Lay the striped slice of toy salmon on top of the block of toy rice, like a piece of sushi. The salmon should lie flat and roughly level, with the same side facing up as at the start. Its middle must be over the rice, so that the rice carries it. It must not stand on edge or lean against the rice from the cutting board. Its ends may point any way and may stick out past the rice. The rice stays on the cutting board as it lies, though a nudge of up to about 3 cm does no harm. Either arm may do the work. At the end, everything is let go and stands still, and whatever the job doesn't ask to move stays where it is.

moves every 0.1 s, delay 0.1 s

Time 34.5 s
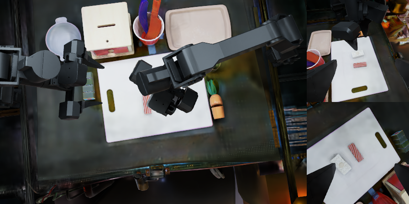C582 R500740290469594486412477542086 L468707290577564497498498400087

R486545500512478489500
R488543502510479490500
R491540502508480490500
R494534502506483492500
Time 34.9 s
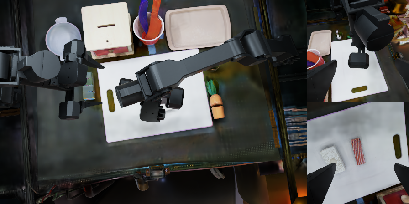C582 R495758290487599494401488510086 L468707290577564497498498400087

R496528502505487493500
R497521502503490495500
R499512502502494497500
R499504501
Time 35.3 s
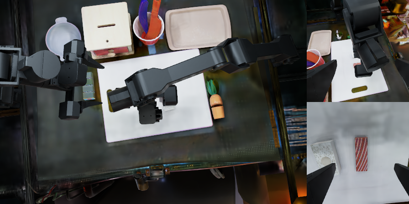C582 R493769290498600497400498493086 L468707290577564497498498400087

hold
hold
hold
hold
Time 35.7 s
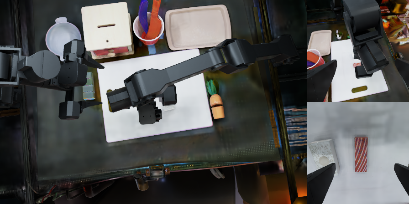C582 R493770290498600498400498491086 L468707290577564497498498400087

R501504502500500499480
R501508502500500498480
R501513501500500498471
R501514500500500500490
R501513500500499500489
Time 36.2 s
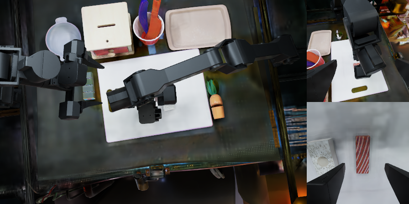C582 R493773291500600498400500492047 L468707290577564497498498400087

R500513500500500500509
R499513500
R501513499
R500511500
